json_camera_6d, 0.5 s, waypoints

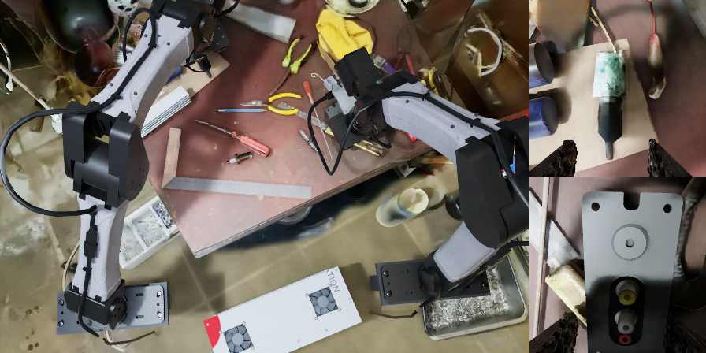R 177 -93 932, -6 13 99, 88 -46 12, 54. L -134 -266 909, -12 -13 98, 90 -44 5, 45. Camera 898, 0 -25 -97
{"right": {"position": [0.177, -0.093, 0.932], "rotation": [-0.472, -0.877, 0.091, 0.879, -0.462, 0.116], "gripper": 0.054}, "left": {"position": [-0.134, -0.266, 0.909], "rotation": [-0.422, -0.890, -0.171, 0.898, -0.436, 0.052], "gripper": 0.045}}

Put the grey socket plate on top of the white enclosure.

{"right": {"position": [0.179, -0.093, 0.929], "rotation": [-0.474, -0.875, 0.098, 0.878, -0.463, 0.119], "gripper": 0.032}, "left": {"position": [-0.134, -0.266, 0.908], "rotation": [-0.422, -0.890, -0.172, 0.899, -0.436, 0.051], "gripper": 0.045}}
